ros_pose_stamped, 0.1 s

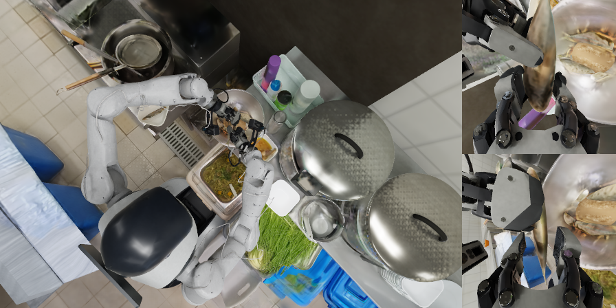R 496 91 224, 25 86 -44, 41 -51 -76, 44. L 529 116 232, 21 -67 -71, -27 66 -70, 41. Camera 297 -85 1348, 10 9 -99, 70 -72 1
right_pose: {position: {x: 0.4965, y: 0.0913, z: 0.2236}, orientation: {x: -0.840, y: -0.119, z: -0.218, w: 0.482}}
right_gripper: {position: 0.0443}
left_pose: {position: {x: 0.5290, y: 0.1162, z: 0.2315}, orientation: {x: -0.169, y: 0.909, z: -0.378, w: 0.045}}
left_gripper: {position: 0.0406}

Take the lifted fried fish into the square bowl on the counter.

right_pose: {position: {x: 0.4960, y: 0.0919, z: 0.2240}, orientation: {x: -0.840, y: -0.119, z: -0.218, w: 0.482}}
right_gripper: {position: 0.0438}
left_pose: {position: {x: 0.5287, y: 0.1132, z: 0.2326}, orientation: {x: -0.167, y: 0.910, z: -0.377, w: 0.044}}
left_gripper: {position: 0.0368}
